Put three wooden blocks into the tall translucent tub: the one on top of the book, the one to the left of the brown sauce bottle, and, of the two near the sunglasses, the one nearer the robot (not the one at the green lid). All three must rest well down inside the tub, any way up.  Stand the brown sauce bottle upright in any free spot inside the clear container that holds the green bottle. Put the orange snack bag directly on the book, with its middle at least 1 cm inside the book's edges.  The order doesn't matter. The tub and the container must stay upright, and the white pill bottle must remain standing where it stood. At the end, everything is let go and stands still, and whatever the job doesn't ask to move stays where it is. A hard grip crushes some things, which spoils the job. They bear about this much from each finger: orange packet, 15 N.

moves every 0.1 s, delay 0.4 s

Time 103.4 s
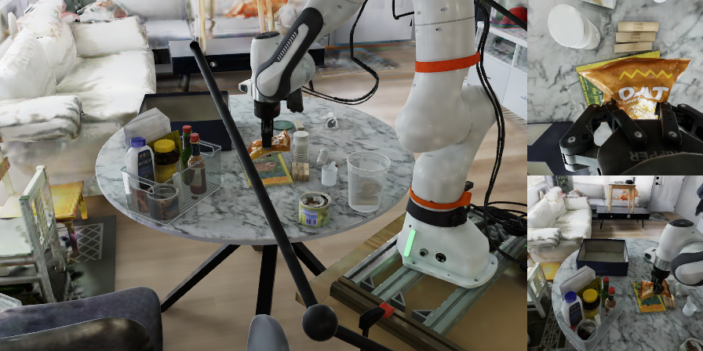C530 R505673584501600508497508400058e572534517

R497511511
R498509508
R499507506
R500505505
R500505505
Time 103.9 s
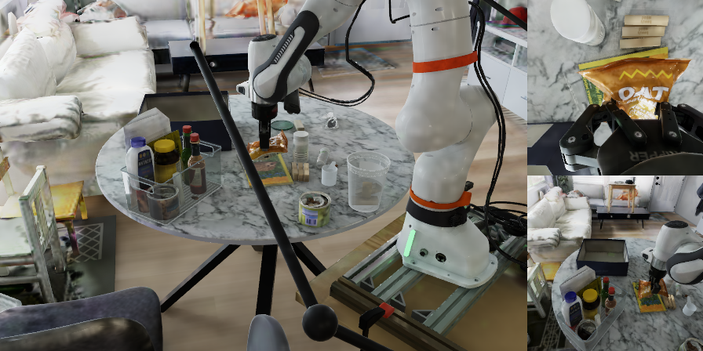C530 R503675586501600508497508400058e570536520

R501505505
R501505504
R500504503
R499502501
R497500500
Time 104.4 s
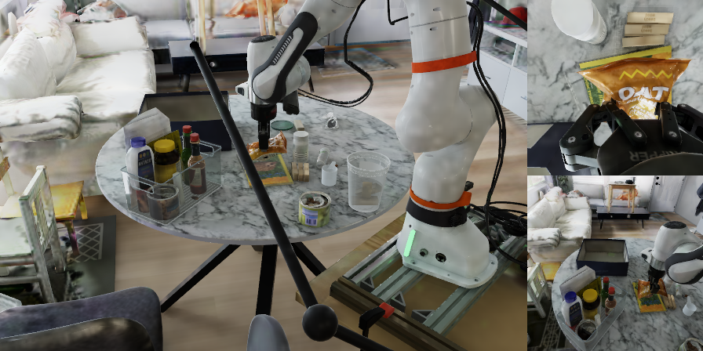C530 R503676587501600507497507400058e570537521

R497499499
R497499498
R498499498
hold
hold
